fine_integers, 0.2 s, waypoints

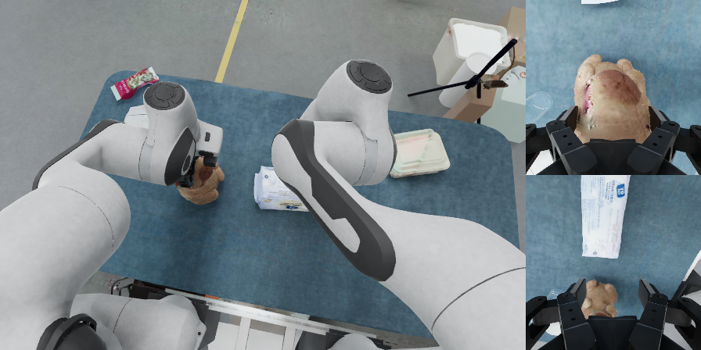R 399 13 309, -4 25 -97, -98 -21 -2, 59. L 387 264 196, 0 4 -100, -100 -9 0, 79. Camera 86 17 1009, 36 7 -93, 20 -98 0
39909,1339,30891,-23040,18493,2811,5935,38661,26448,19610,-22986,20934,477,7850

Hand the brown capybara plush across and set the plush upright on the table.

40168,2185,31006,-24209,19246,911,5900,38673,26454,19109,-22967,20938,445,3901
